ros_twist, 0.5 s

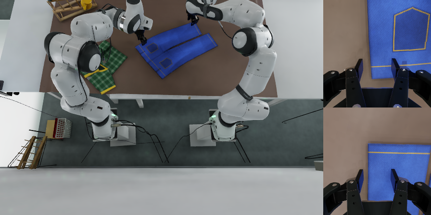R 681 -190 42, -1 -2 -100, -91 -42 2, 50. L 514 158 44, -2 -1 -100, -84 -54 2, 50. Camera -237 15 1139, 25 0 -97, 1 -100 0

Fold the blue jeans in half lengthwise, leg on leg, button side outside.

right_twist: {linear: {x: 0.000, y: 0.001, z: -0.041}, angular: {x: 0.00, y: 0.00, z: 0.00}}
right_gripper: {position: 0.051}
left_twist: {linear: {x: -0.001, y: -0.001, z: -0.039}, angular: {x: 0.00, y: 0.00, z: 0.00}}
left_gripper: {position: 0.051}
